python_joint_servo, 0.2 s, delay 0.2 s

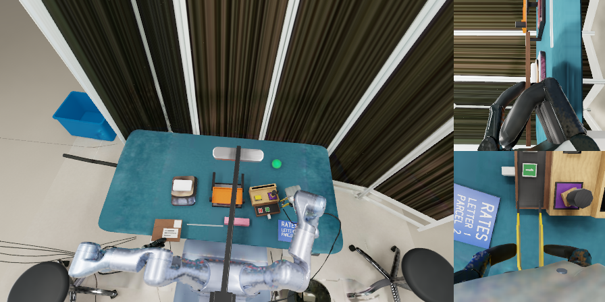R joints 83 -67 -47 -113 -31 75 -8, 407 -323 128, -2 8 -100, 97 26 0, 33, tips -10 93 119, -24 122 145, -25 78 85, -39 80 71, -56 81 63. L joints -2 -62 -5 -83 -22 -37 -8, 162 321 57, 90 -45 0, 0 -1 -100, 5, tips 27 97 113, 53 107 136, 40 78 77, 54 79 64, 69 81 54. Camera -84 1 1346, 54 3 -84, 8 -100 2
right.servo_j([1.445, -1.170, -0.823, -1.978, -0.533, 1.304, -0.146])
right.gripper.move(0.033)
right.move_thumb(-0.010, 0.093, 0.119)
right.move_index(-0.024, 0.122, 0.145)
right.move_middle(-0.025, 0.078, 0.085)
right.move_ring(-0.039, 0.080, 0.071)
right.move_little(-0.056, 0.081, 0.063)
left.servo_j([-0.034, -1.079, -0.091, -1.445, -0.385, -0.637, -0.134])
left.gripper.move(0.005)
left.move_thumb(0.027, 0.097, 0.113)
left.move_index(0.053, 0.107, 0.136)
left.move_middle(0.040, 0.078, 0.077)
left.move_ring(0.054, 0.079, 0.064)
left.move_little(0.069, 0.081, 0.054)

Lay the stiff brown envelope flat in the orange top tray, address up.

right.gripper.move(0.031)
left.servo_j([-0.092, -0.870, -0.159, -1.833, -0.450, -0.421, -0.152])
left.gripper.move(0.000)
